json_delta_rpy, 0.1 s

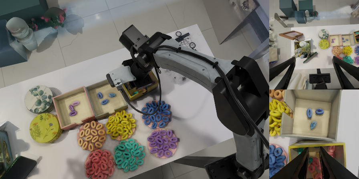R 384 -63 41, -3 43 -90, 99 14 3, 29. L 279 350 319, 48 -1 -88, -3 -100 -1, 98. Camera 150 -4 759, 28 -10 -96, -35 -94 0

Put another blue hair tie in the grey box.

{"right": {"grip": 0.30}}
